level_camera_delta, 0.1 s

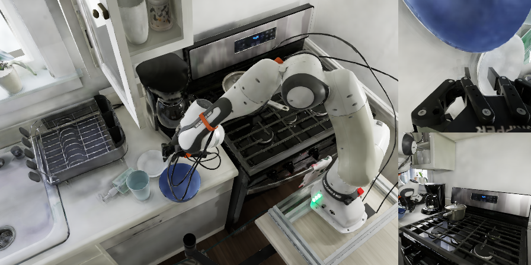R -135 1137 690, -45 88 -15, -85 -47 -25, 36. Camera 1180, 0 81 59, 100 0 0

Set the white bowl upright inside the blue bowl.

R491510501502500500464
